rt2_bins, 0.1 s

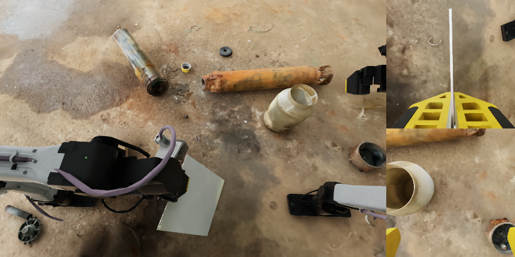R 275 -478 308, 45 0 -89, 0 -100 0, 94. L 18 21 236, 15 -51 -85, -28 -84 46, 1. Camera -83 -16 744, 45 3 -89, 4 -100 -1

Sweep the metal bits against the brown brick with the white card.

0 128 128 128 128 128 128 0 128 128 128 128 128 128 255
